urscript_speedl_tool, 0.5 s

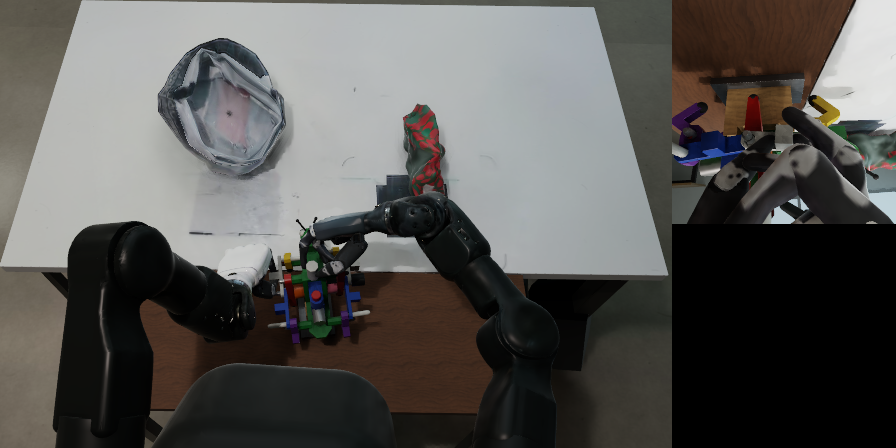R -35 927 427, -60 23 -76, -79 -3 62, 20, tips -74 91 151, -80 134 160, -83 101 130, -110 121 131, -96 103 84. L -104 1004 451, 69 72 12, -10 -6 99, 13, tips 65 102 153, 68 140 158, 74 111 130, 101 133 132, 88 112 84. Camera 1102, 1 87 49, 100 -1 0

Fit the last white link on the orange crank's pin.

speedl(in_tool([0.000, 0.000, 0.000, 0.00, 0.00, 0.00]), a=5) # right
rq_move(255) # right
set_thumb([0.000, 0.000, 0.000]) # right
set_index([0.000, 0.000, 0.000]) # right
set_middle([0.000, 0.000, 0.000]) # right
set_ring([0.000, 0.000, 0.000]) # right
set_little([0.000, 0.000, 0.000]) # right
speedl(in_tool([-0.001, -0.002, 0.001, 0.00, 0.00, 0.00]), a=5) # left
rq_move(181) # left
set_thumb([0.000, -0.002, 0.001]) # left
set_index([0.001, 0.005, 0.001]) # left
set_middle([0.000, 0.000, 0.000]) # left
set_ring([0.000, 0.000, 0.000]) # left
set_little([0.000, 0.000, 0.000]) # left
